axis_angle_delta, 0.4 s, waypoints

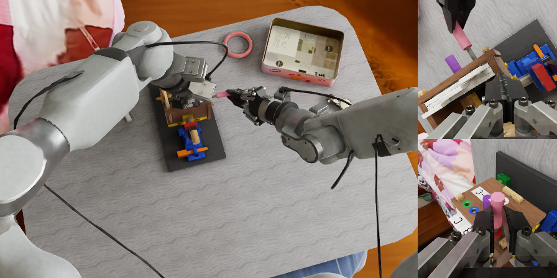R 565 -113 167, 69 48 -54, -63 2 -78, 13. L 553 -28 191, 1 -27 -96, -86 48 -14, 0. Camera 106 63 1254, 31 -9 -95, -26 -97 0

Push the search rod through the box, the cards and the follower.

right position: 0.0 0.8 0.0; rotation: 0.97 0.15 0.19 0.2; gripper: 0.0
left position: -0.2 0.1 -0.3; rotation: 0.34 0.93 0.15 0.7
